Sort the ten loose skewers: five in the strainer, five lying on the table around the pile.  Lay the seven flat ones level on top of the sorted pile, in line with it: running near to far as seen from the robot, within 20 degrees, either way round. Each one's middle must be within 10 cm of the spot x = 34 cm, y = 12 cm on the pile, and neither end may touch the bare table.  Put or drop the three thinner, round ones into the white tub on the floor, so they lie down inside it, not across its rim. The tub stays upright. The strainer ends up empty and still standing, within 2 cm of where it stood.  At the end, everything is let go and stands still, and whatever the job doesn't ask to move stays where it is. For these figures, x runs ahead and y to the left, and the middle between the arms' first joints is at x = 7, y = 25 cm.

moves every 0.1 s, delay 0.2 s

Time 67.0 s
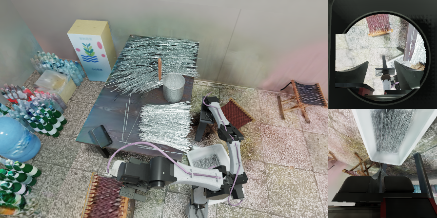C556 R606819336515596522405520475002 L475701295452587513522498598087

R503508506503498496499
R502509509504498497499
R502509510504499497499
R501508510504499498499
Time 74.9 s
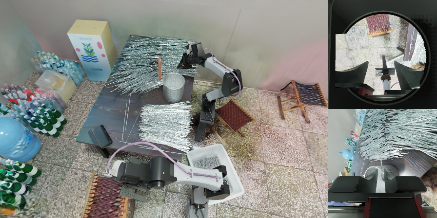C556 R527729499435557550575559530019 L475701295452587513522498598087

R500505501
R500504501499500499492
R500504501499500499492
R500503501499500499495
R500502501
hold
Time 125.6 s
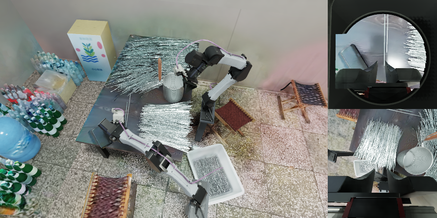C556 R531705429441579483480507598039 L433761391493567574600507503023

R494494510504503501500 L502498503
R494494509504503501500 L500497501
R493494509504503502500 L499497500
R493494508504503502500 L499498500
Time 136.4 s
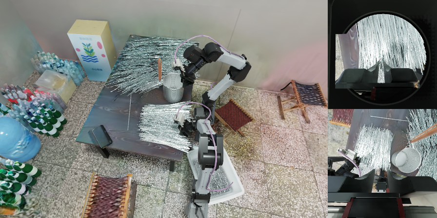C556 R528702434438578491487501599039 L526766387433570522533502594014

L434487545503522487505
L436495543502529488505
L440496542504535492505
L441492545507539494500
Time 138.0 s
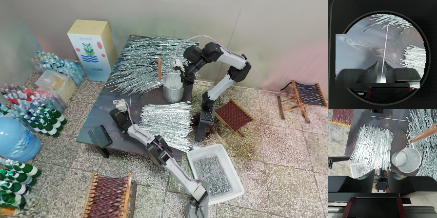C556 R528702434438578491487501599039 L436764424491540591599491514020

L505481506507510506500
L503482505506507505500
L502482505506506504500
L501483504505505504500
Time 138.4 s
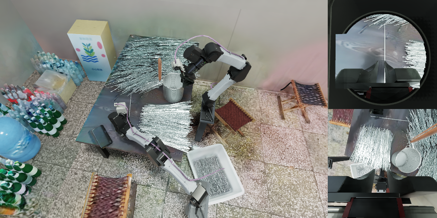C556 R528702434438578491487501599039 L436767424497536593600495505020

L501486503504504503500
L499488502503503503500
L498492501
L498496500
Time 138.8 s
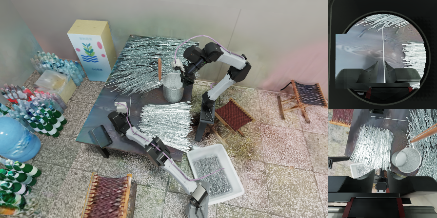C556 R528702434438578491487501599039 L437764425500533595600497501020

L499502499
L500505498
L500505498
L500505499
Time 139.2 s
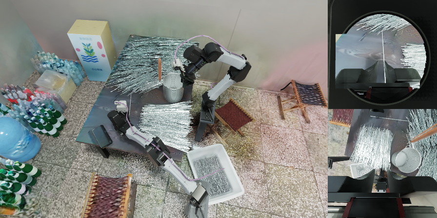C556 R528702434438578491487501599039 L437761426501531595600500499020

L501505499
L501505499
L500505499
L500505499
L500504499
L504509499499498499500
L508514499499496499500
L509516497499495499500
L507500500500495500500
L505488505502496502500
L504495505501497501500
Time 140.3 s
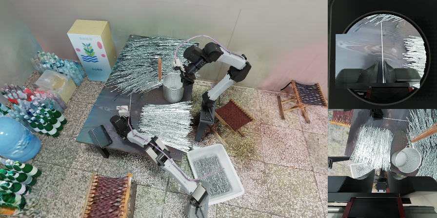C556 R528702434438578491487501599039 L439773424500533595600497501020

L504499504
L505502503
L505504503
L505507503
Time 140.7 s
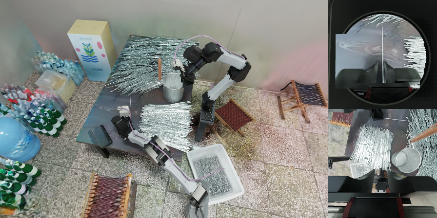C556 R528702434438578491487501599039 L439773424498531595600500502021

L505507503
L505507503
L505507503
L505507503
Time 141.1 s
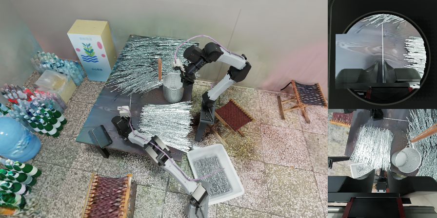C556 R528702434438578491487501599039 L439773424498530595600500502021

L505507503
L505507503
L505507502
L505506501
L504506500
L504506499
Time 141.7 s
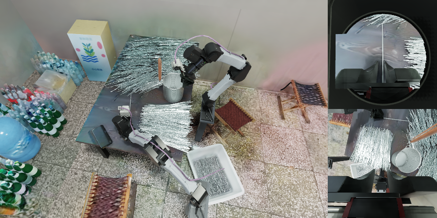C556 R528702434438578491487501599039 L439773425497530595600500503021

L504506499
L504506499
L504506500
L504506500
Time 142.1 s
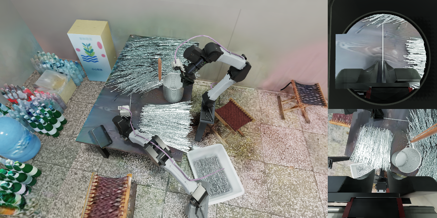C556 R528702434438578491487501599039 L439773425496530595600500504021

L504505500
L503505499
L503505500
L503505500
L503505500
L503504500
L502504500
L502504500
L502504500
L502504500
L502504500
L502504500
L502504500
L502504500
L502504500
L502504500500500499479
L502505500499500499479
L500505499499499499492
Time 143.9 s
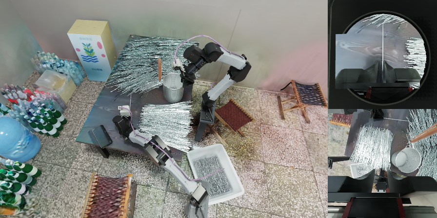C556 R528702434438578491487501599039 L439773425496530595600500504014

L497505497
L497496497
L497487497
L500475498
L501464499
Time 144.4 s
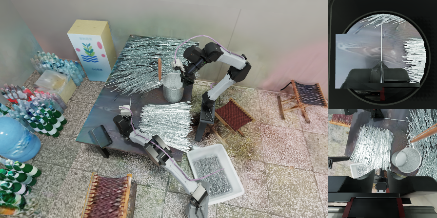C556 R528702434438578491487501599039 L440773426497530595600500503002

L505456500
L507449502503499504498
L502451503505499505498
L494451504506499506498
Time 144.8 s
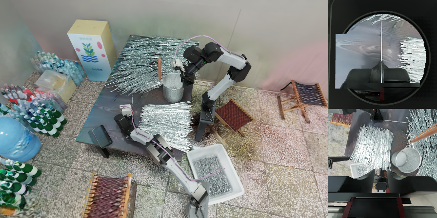C556 R528702434438578491487501599039 L445773424499536593600494503003

L487451503507498507498
L485450502508498507498
L485451502508498507498
L485451501508498507498
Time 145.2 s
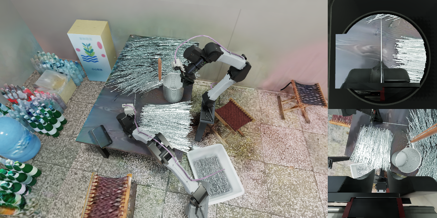C556 R528702434438578491487501599039 L448773425500538593600493503002

L485452502508498507498
L486456502507499506498
L490468502505500505498
L492483501503500503498
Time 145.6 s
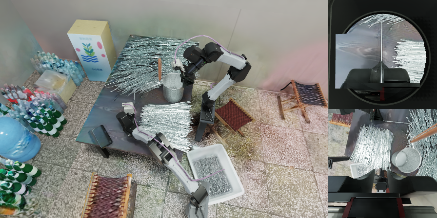C556 R528702434438578491487501599039 L447767426498535594600495503003

L494493500
L495496499
L497497500
hold
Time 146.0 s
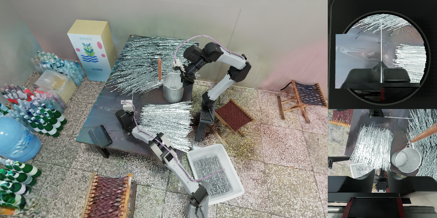C556 R528702434438578491487501599039 L446761426497533595600498504003

L501502501
L502504500
L502504500
L502505500
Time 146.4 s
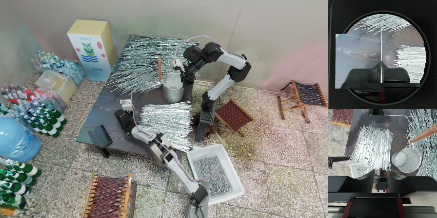C556 R528702434438578491487501599039 L445759426496531595600499504002

L502505500
L501505500
L501505500
L501505500
L510495501496493497498
L520486503492485493498
L536480498486472490498
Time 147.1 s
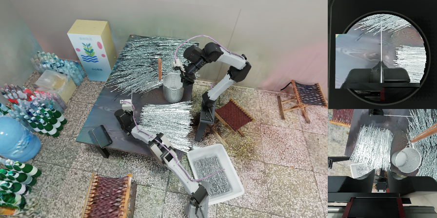C556 R528702434438578491487501599039 L445760426497532595600499504002

L552468499485464490498
L560463493487457493498
L558466483489452495498
L554479469491448497498
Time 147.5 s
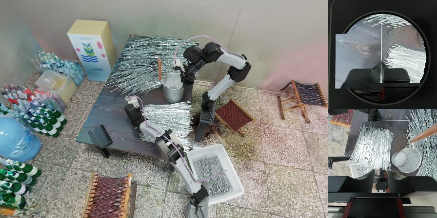C556 R528702434438578491487501599039 L458756425481548586596491526002

L550488460493446499498
L552500455496446502498
L553505454499447506498
L552516452502450511498
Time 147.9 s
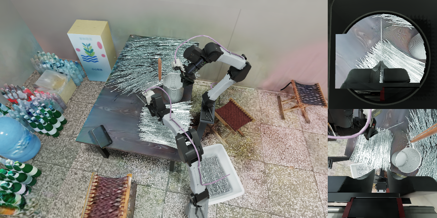C556 R528702434438578491487501599039 L483748420452558566578492563003

L550522450504453516498
L541529449506459521498
L534531452510465526498
L517533462509474523498
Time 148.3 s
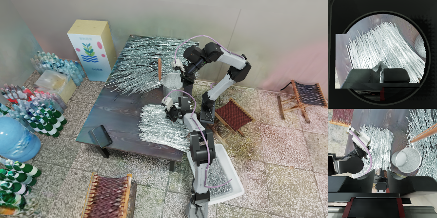C556 R528702434438578491487501599039 L506755409427557539548501588003

L504538470506481519498
L495528478503487513498
L493515483501491510498
L494507487500494508498
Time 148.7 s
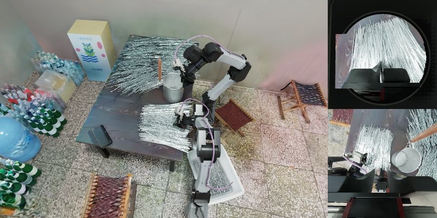C556 R528702434438578491487501599039 L515763401413542525528500596003

L495508488498496507498
L496509488497497506498
L496510488497497506498
L497509489497498505498
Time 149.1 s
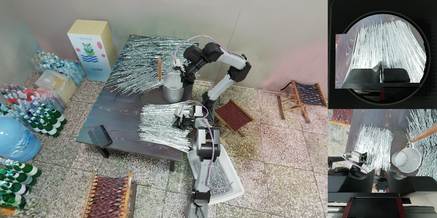C556 R528702434438578491487501599039 L514764400411538523524497597003

L499507493498499504498
L501503497
hold
hold
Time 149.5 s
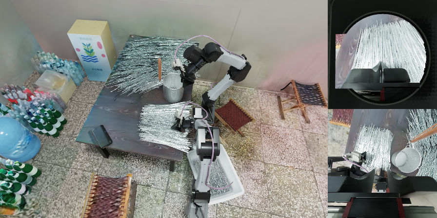C556 R528702434438578491487501599039 L513766397408535520521501598003

hold
hold
hold
L500500500499500499514
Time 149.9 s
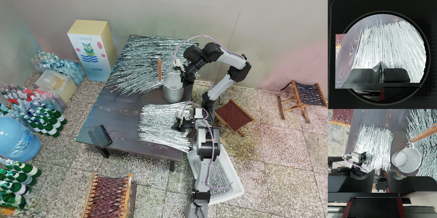C556 R528702434438578491487501599039 L513766397408534520521501598003

L500500500499500499513
L500500501500500499510
L500499501
L501481500500500499525
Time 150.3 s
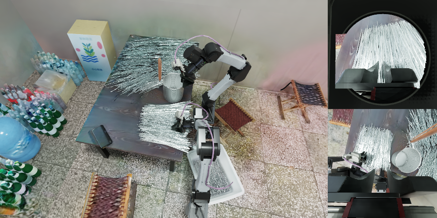C556 R528702434438578491487501599039 L513766396408534520521501598014

L502463499500500499525
L503437501504500499535
L505413504510500499521
L505411507514500499512
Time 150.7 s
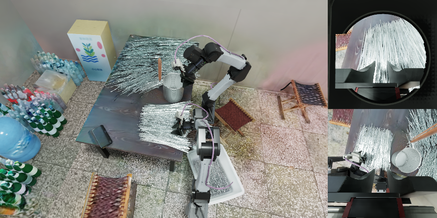C556 R528702434438578491487501599039 L513765392408536516521512597043

L504423508515500499500
L502452506511500499500
L501471504508500499500
L501479503506500500500
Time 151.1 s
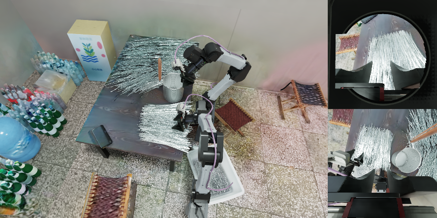C556 R528702434438578491487501599039 L514745393408535517521507598059

L501479503506500500500
L501479504506501500500
L501479504506501500500
L500480504506500500500
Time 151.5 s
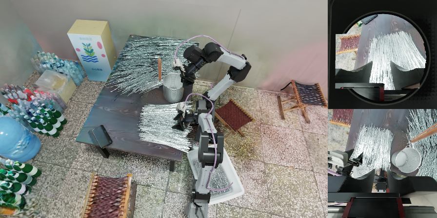C556 R528702434438578491487501599039 L514744392408535517521507598059

L500484503505500500500
L500492502
hold
hold
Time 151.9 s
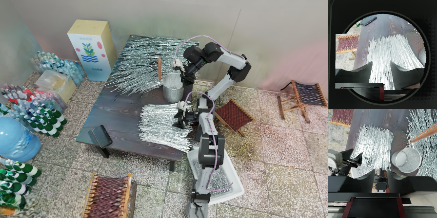C556 R528702434438578491487501599039 L514739393408534520521501598059

hold
hold
hold
hold
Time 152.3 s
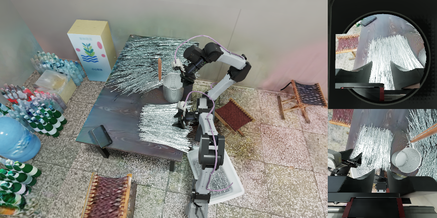C556 R528702434438578491487501599039 L514738393408534520521501598059

hold
hold
hold
hold
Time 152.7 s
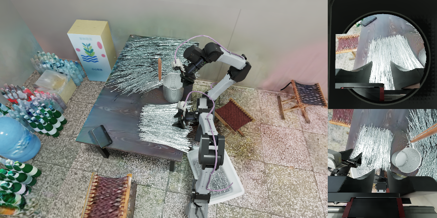C556 R528702434438578491487501599039 L514738393408534520521501598059

hold
hold
hold
hold
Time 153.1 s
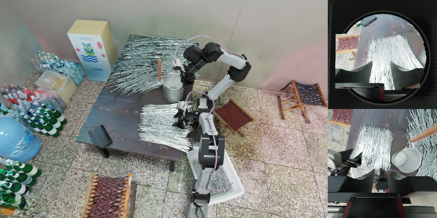C556 R528702434438578491487501599039 L514738393408534520521501598059

done
